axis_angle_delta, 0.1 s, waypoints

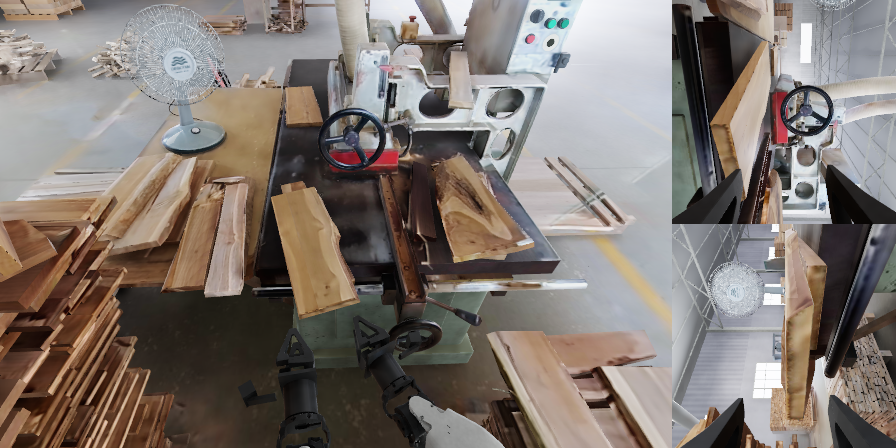R 539 -123 45, 98 20 1, 1 0 -100, 52. L 514 23 104, 99 -11 -1, 1 -1 100, 51. Base. Head -16 42. Camera 172 40 725, 71 -21 -67, -28 -96 0

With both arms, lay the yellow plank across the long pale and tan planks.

right position: 0.3 -0.9 0.0; rotation: -0.87 -0.18 0.45 0.5; gripper: 5.3
left position: 0.4 -1.3 -0.4; rotation: -0.48 0.48 0.74 0.6; gripper: 5.3
base: 0.0 0.0 0.0
head: 0.0 0.1
